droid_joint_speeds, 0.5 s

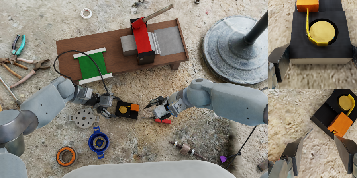R joints -15 48 -71 76 -2 13 -26, 342 -69 64, -3 58 -81, 83 47 31, 45. L joints 24 -66 59 -35 -24 -33 49, 374 53 16, -16 -74 -65, -97 22 -2, 70. Camera 104 7 1197, 29 -2 -96, -5 -100 0

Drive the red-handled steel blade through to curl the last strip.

[-0.23, -0.14, 0.12, -0.14, 0.48, 0.22, 0.10, 0.56, 0.00, 0.00, 0.00, 0.00, 0.00, 0.00, 0.00, 0.71]
